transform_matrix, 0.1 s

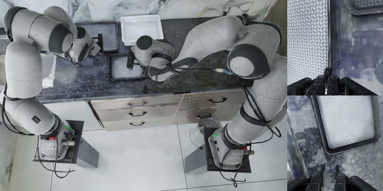R 378 -10 118, 24 -3 -97, 97 -8 24, 22. L 565 358 30, 39 5 -92, -91 -12 -39, 5. Camera -280 -11 1125, 44 1 -90, 5 -100 1
right matrix: 0.088 0.966 0.241 0.378 0.996 -0.083 -0.033 -0.010 -0.012 0.243 -0.970 0.118; gripper: 0.022
left matrix: 0.132 -0.913 0.387 0.565 -0.991 -0.121 0.055 0.358 -0.003 -0.391 -0.921 0.030; gripper: 0.005

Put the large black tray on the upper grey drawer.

right matrix: 0.028 0.958 0.284 0.366 1.000 -0.026 -0.011 0.028 -0.003 0.284 -0.959 0.109
left matrix: 0.131 -0.908 0.397 0.567 -0.991 -0.120 0.051 0.363 0.002 -0.401 -0.916 0.023; gripper: 0.000
